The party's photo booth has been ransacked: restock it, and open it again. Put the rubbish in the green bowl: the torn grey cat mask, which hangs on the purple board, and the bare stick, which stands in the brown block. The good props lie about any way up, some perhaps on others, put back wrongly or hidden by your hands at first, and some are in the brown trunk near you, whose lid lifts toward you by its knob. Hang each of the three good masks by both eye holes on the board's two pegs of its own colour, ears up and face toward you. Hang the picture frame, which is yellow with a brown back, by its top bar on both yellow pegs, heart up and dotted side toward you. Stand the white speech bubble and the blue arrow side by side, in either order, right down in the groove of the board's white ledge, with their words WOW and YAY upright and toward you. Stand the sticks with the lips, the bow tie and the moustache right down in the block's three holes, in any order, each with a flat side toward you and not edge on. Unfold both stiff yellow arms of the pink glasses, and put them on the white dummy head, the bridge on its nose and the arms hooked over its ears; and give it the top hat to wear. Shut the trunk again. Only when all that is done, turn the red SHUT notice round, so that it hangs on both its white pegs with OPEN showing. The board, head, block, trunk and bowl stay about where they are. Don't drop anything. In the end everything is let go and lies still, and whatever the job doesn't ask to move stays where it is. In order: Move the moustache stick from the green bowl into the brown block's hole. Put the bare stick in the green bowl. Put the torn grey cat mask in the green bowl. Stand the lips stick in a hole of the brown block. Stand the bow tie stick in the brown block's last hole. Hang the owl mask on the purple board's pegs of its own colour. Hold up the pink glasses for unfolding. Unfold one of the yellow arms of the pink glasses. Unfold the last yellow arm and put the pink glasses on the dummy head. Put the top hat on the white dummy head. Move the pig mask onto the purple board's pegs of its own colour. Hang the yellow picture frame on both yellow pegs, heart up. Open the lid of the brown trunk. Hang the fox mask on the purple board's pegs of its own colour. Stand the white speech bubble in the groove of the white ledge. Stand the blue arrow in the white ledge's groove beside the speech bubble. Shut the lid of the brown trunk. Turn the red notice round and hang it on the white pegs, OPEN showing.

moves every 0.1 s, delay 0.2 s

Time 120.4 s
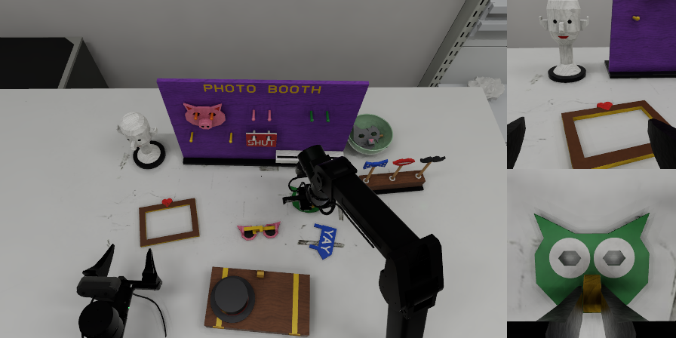C561 R538724347498598520599500512014 L427702311505511599600499495088

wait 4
R501497500
R501494500
R501484500501500500490
R500474500502499500490
R499466504511498501490
R499463506518497501490
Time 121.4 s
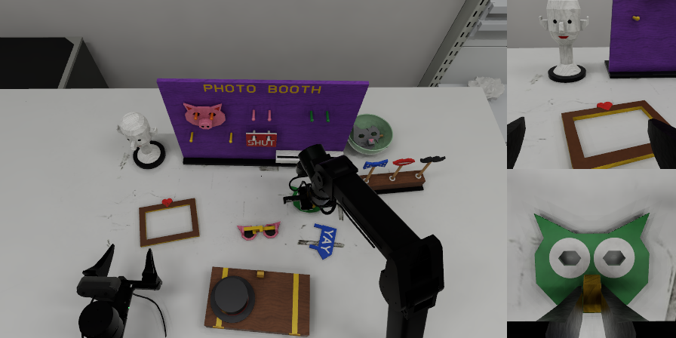C561 R539722347498598520599499512014 L427702311505511599600499495088

R498462511529495501490
R497463515536494502490
R496460519541496502490
R495456521544497503490
